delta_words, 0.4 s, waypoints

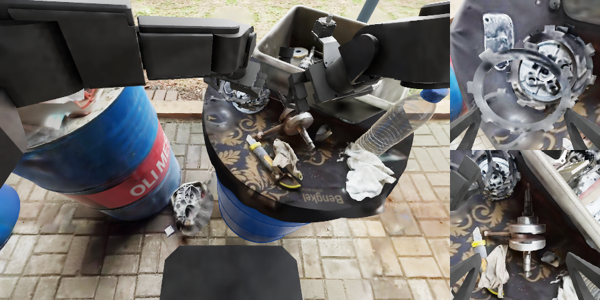R 183 311 308, -13 91 39, 95 0 30, 98. L 27 387 405, 6 97 22, 93 3 -37, 95. Base. Camera 449, 0 87 50, 100 0 0

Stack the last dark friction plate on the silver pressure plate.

R right 0 tipaway 0 open 2 L right 24 down 3 away 5 tipaway 1 tipright 1 close 16
